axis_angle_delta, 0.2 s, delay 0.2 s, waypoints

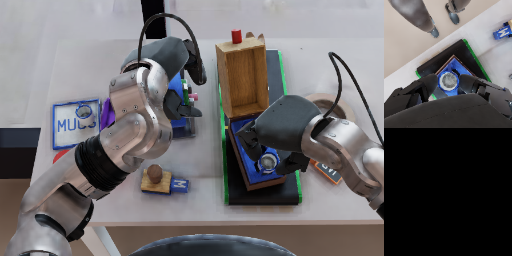R 281 -103 96, -12 7 -99, 52 86 0, 28, tips -11 60 126, -13 96 125, -47 34 57. L 344 10 181, -7 -69 -72, 99 -11 2, 45, tips 28 50 121, 31 103 127, 51 33 44. Camera -14 10 694, 51 1 -86, 3 -100 0

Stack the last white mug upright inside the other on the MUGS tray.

right position: 0.4 0.1 0.5; rotation: 0.48 -0.72 -0.50 1.1; gripper: 0.0
left position: -0.1 -0.1 0.1; rotation: -0.29 -0.94 -0.16 0.4; gripper: 5.1; thumb: 0.0 0.0 0.0; index: 0.0 -0.1 0.0
